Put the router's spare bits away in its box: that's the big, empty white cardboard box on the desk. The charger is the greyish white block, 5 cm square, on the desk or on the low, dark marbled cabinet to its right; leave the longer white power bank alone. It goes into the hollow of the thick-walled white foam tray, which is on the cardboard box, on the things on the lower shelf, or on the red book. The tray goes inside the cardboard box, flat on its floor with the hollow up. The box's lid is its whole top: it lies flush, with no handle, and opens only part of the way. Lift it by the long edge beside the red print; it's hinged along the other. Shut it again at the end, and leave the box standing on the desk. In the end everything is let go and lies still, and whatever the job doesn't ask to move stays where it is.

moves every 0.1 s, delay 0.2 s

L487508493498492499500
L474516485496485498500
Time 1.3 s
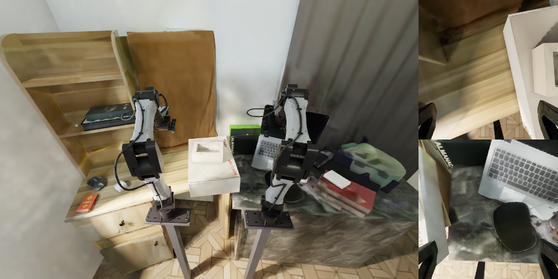C534 R578605420502587548600500496098 L442605426502587549600501493098

L456524475495474498500
L445526469497468499500
L439527466498464499493
L438530464497463499493
L439533465497463499493
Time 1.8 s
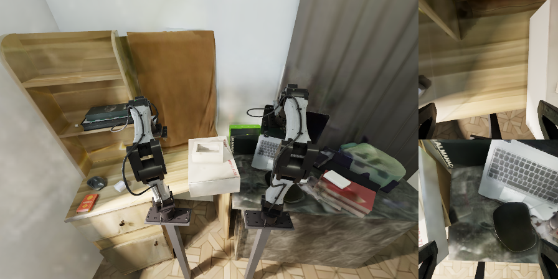C534 R578605420502587548600500496098 L427616418493591540598498521097

L440535466497464499500
L441538466497465499500
L442541467496467499500
L445548470496470499500
L447551473497473499500
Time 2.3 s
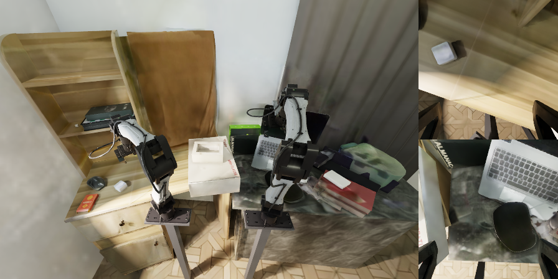C534 R578605420502587548600500496098 L401632404478593528575498566088

L455553479497478499500
L462555485498483498500
L473551492498489498500
L480545496499493499500
L487534499499496500500
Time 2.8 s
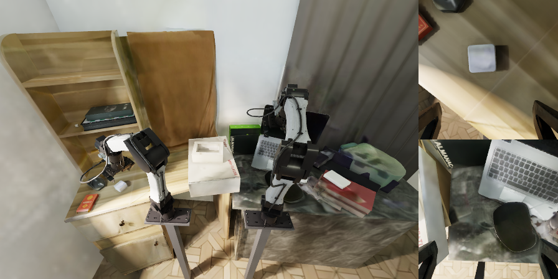C534 R578605420502587548600500496098 L380655397472594517552500586088

L491527499499497500500
L493512500500498500500
L494501502501499501500
L494496502
L495496502
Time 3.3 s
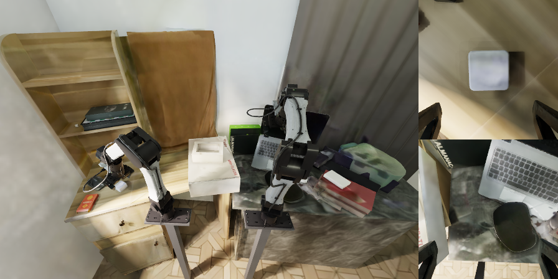C534 R578605420502587548600500496098 L376667397473595515550500587088

L494496502
L494496501
L494496501
L494496502
L494496502
L494496501
L494496501
L494496501
L494496501
L494496501
L495496501
L496497502
L497497502
L497497502
L497497502
L497497502
L497497502
L497497502
L497497502
L498497501
L498497501
L498497501
L498497501
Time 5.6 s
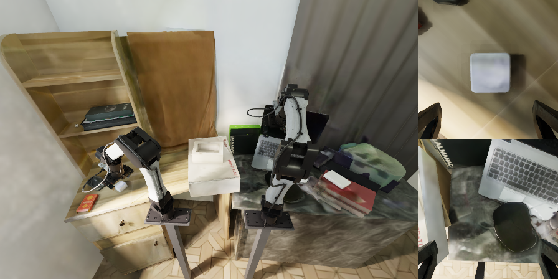C534 R578605420502587548600500496098 L375667397472595516549500587088

L490502508501501502490
L483507515502501502490
L485519515501501500491
L491528511
L497529506499501498500
L502527503498501497500
L507521499498501496500
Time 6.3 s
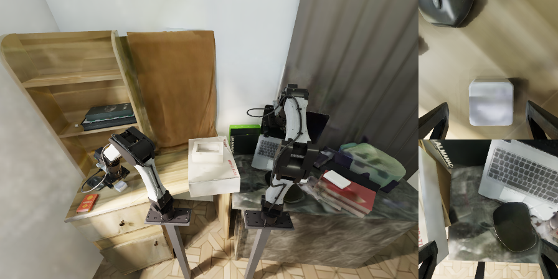C534 R578605420502587548600500496098 L368672401468593518548500588075

L511517496497501496500
L511512496498501497500
L511512496498501497500
L512512495498501496500
L513512495497501496500
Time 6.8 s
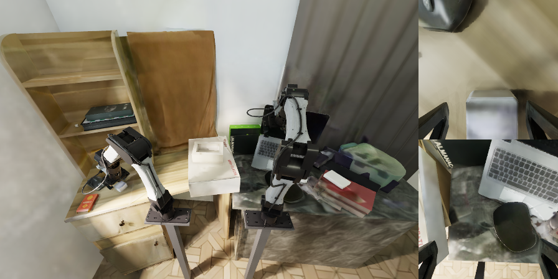C534 R578605420502587548600500496098 L366675402468593518548500588075

L513512495497501496500
L512512495497501496500
L513512495498501496500
L513512496498501496500
L513512496498501496500
L513512495497501496500
L513512495497501496500
L513512495497501496500
L513512496498501496500
L519518493498501496500
L523522492498501497500
L520518494498501497500
L514509497
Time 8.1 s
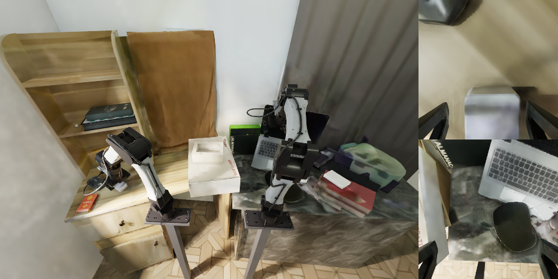C534 R578605420502587548600500496098 L368678401469593517548500588075

L501496502
L494490504
L493490504
L492491505
L498497502
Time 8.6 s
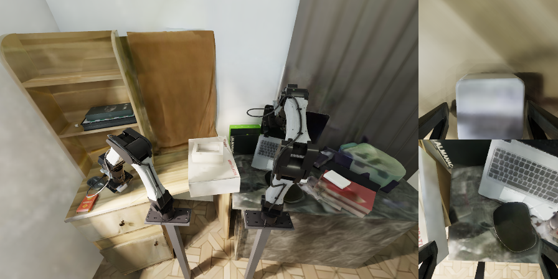C534 R578605420502587548600500495098 L370679401472594516548500587075

hold
hold
hold
L500499501500501500460
L499499501500501500460
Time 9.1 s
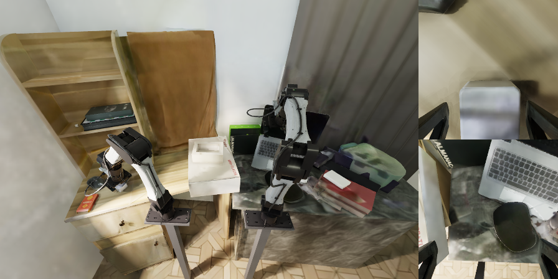C534 R578605420502587548600500495098 L369678401471594517548500587075

L500500500500501500460
L500500500500501500460
L500500500500501500460
L500500501500501500460
L498481502
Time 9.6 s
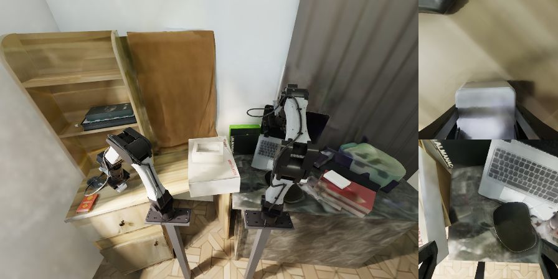C534 R578605420502587548600500495098 L369678401471594517548500587049

L496461504501501501490
L500438508502502504490
L505420510503504507490
L521415514503506508490
L533420518502508507490
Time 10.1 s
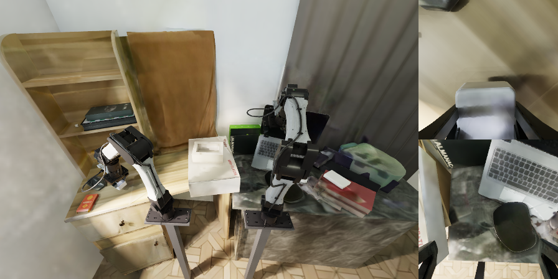C534 R578605420502587548600500495098 L372669401477596514549500587049

L548434519501510505490
L554443519501512505490
L560451519501514504490
L562455519501515504490
L564459520502517504490
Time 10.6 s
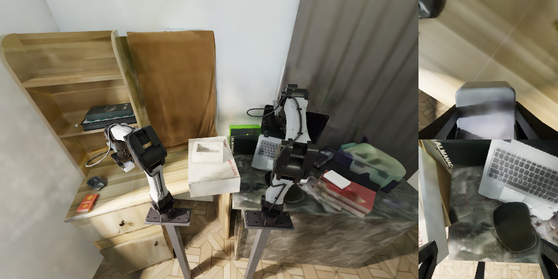C534 R578605420502587548600500495098 L392642408478596516564501577049

L565462519503518503490
L566465518504519502490
L567467518504519502490
L568470519504519501490
L569473519504519501490
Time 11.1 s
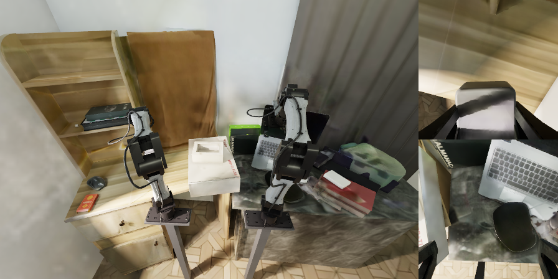C534 R578605420502587548600500495098 L422628417485597521585502552049

L568476519504518501490
L569479519503517500490
L569480518503515500490
L569481518504513500490
L570485518505511500490
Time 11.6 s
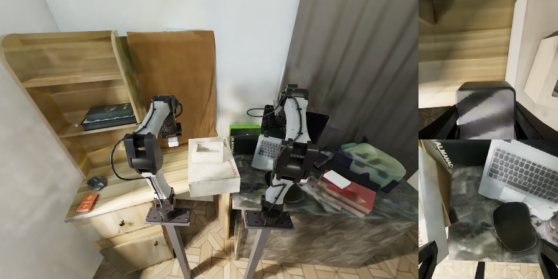C534 R578605420502587548600500495098 L454618425494596528598500519049

L571488518505510500490
L567499516504508500490
L563508515504506500490
L543525510502503501490
L527537506501501502490
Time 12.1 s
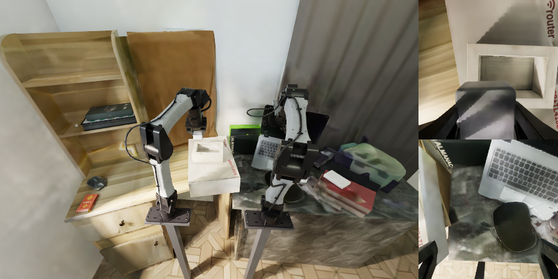C534 R578605420502587548600500495098 L487615432502595532600499497049

L507536499499499503490
L497530495499499503490
L495515497
L494506498
L495498498503499501490
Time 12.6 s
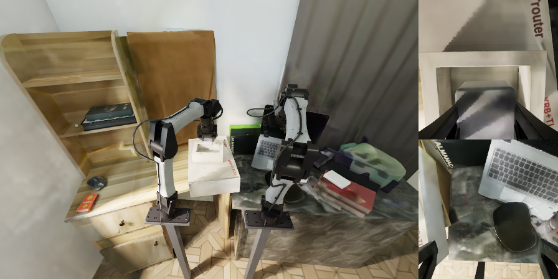C534 R578605420502587548600500495098 L497628435503595531600499493049

L494497498503499501490
L494496497
L494496497
L495496497
L495497497
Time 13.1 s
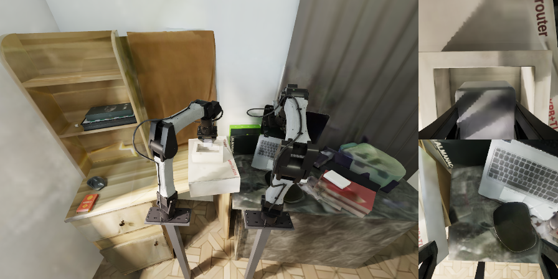C534 R578605420502587548600500495098 L497629435502595531600500494049

L495497497
L495497497
L495496497
L495496497
L496496497
L496498497
L497498497
L497498498
L497497498
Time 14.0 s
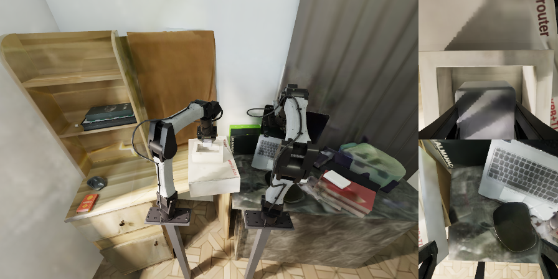C534 R578605420502587548600500495098 L496629435502595532600500494049

L497497498
L498497498
L498497498
L497497498
L497497498
L498497498
L498503498
L498509497503499501490
L497514496503499502490
L497516495503499502490
L497517496
L497517496
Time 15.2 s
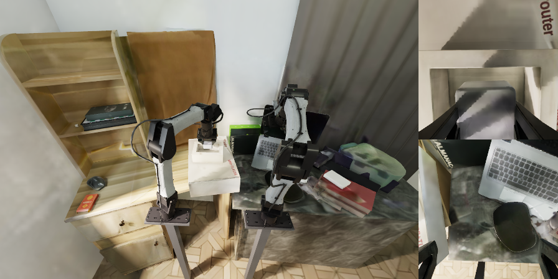C534 R578605420502587548600500495098 L497633435501594533600501494049

L496518496
L496518497
L496517497
L497516497
L498510497
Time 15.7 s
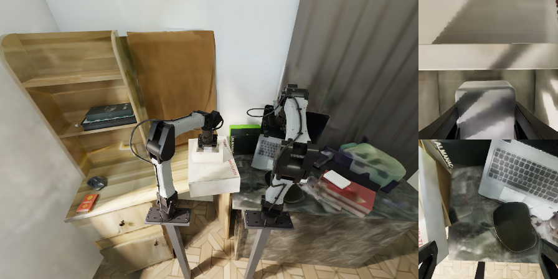C534 R578605420502587548600500495098 L497642435501594534600501494049

L499505498500500500490
hold
hold
hold
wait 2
L499500498
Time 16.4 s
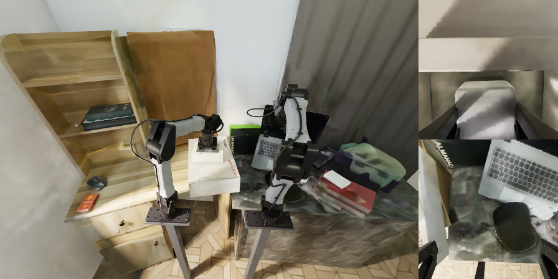C534 R578605420502587548600500495098 L497645435500594534600502494049

L499499498
L499498499
L500498500
hold
hold
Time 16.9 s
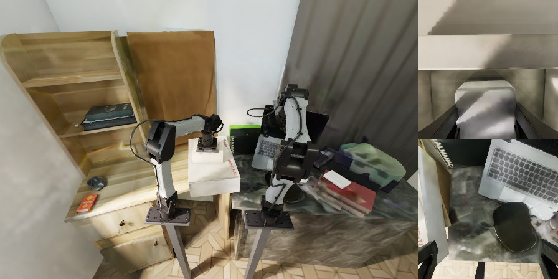C534 R578605420502587548600500495098 L496646434500594534600502494049

hold
L500499500500500500514
L500499500500500500510
L500499500500500500508
hold
hold
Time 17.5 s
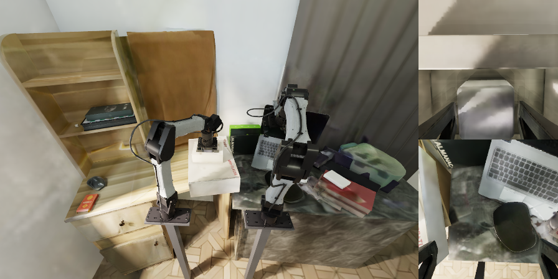C534 R578605420502587548600500495098 L496646434500594534600502494059

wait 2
R489513506497493508500 L501481499501501500500
R479525512493485515500 L502462497502502499500
R468545519488478525495 L492450497503503497500
R462557523484475532495 L481447498504505496500
R458561523484475538494 L467469497501505497492
